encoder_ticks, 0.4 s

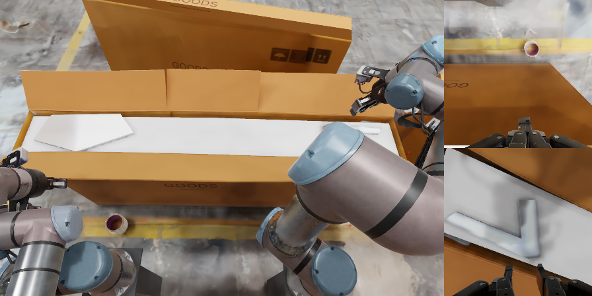R joints 49 -89 105 -107 -75 -64, 502 -479 841, 19 18 -97, -41 91 8, 32. L joints 99 -142 149 -121 -93 9, 233 469 791, 41 0 -91, 0 100 0, 1. Camera -89 -29 1567, 51 1 -86, 2 -100 1
2610,1030,3245,828,1189,1325,32,3170,437,3739,674,987,2150,1

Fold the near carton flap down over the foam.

2811,1362,2711,1152,1040,1688,0,3142,527,3650,669,999,2125,0
